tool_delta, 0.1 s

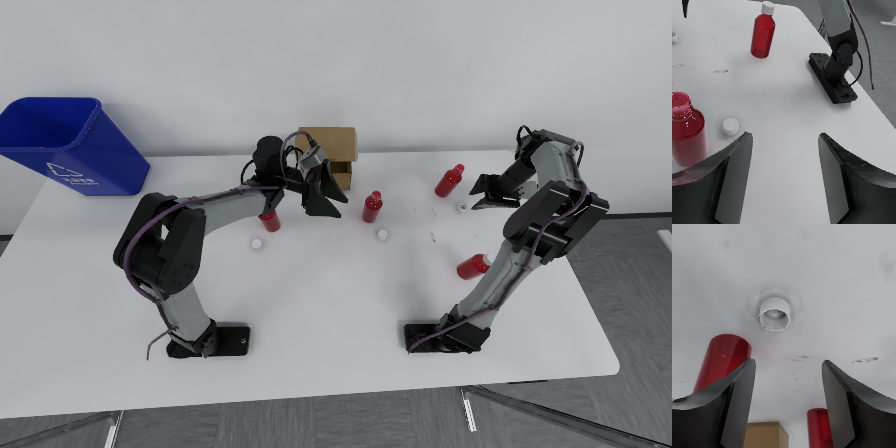R 480 646 412, 0 100 -1, -16 -1 -99, 55. L 27 515 307, 95 1 -32, -31 -27 -91, 54. Camera 728, 3 90 44, 100 -3 0

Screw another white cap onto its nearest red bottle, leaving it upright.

R495486508501500504501 L499499500501500499501
